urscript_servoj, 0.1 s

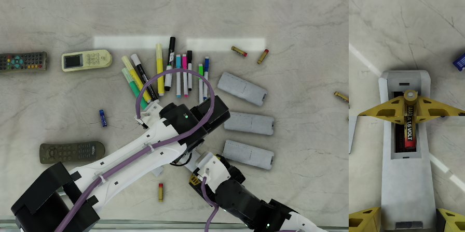R joints 59 84 13 29 10 9, 186 -59 14, 53 53 -66, 71 -70 1, 45. L joints -53 121 89 -60 -8 -101, 253 10 32, 8 11 -99, 75 -66 -1, 9. Camera 151 -1 847, 20 1 -98, 0 -100 -1
servoj([1.0265, 1.4659, 0.2251, 0.5073, 0.1670, 0.1525]) # right
rq_move(133) # right
servoj([-0.9184, 2.1079, 1.5543, -1.0463, -0.1409, -1.7711]) # left
rq_move(230) # left

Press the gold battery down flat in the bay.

servoj([1.0265, 1.4659, 0.2253, 0.5068, 0.1670, 0.1551]) # right
rq_move(159) # right
servoj([-0.9199, 2.1044, 1.5450, -1.0338, -0.1446, -1.7730]) # left
rq_move(189) # left
